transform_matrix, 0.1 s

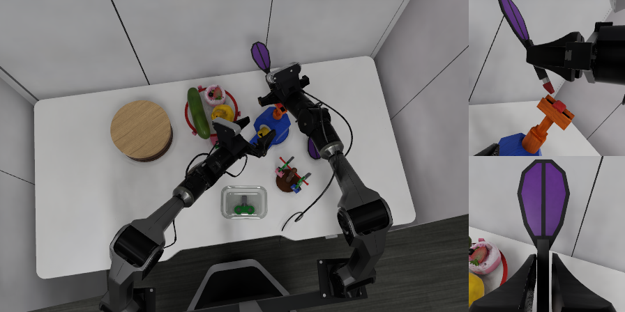R 549 -164 262, 81 30 -50, 34 -94 0, 10. L 425 -113 223, 59 -77 -23, -65 -63 44, 89. Camera 65 2 1257, 27 -3 -96, -13 -99 0
right matrix: 0.474 0.343 0.811 0.549 0.169 -0.939 0.299 -0.164 0.864 -0.004 -0.503 0.262; gripper: 0.010
left matrix: 0.480 -0.646 0.594 0.425 0.114 -0.625 -0.772 -0.113 0.870 0.438 -0.227 0.223; gripper: 0.089

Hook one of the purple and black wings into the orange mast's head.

right matrix: 0.470 0.352 0.809 0.547 0.177 -0.936 0.304 -0.162 0.864 0.000 -0.503 0.258; gripper: 0.000
left matrix: 0.484 -0.650 0.586 0.425 0.112 -0.618 -0.779 -0.115 0.868 0.442 -0.226 0.219; gripper: 0.090
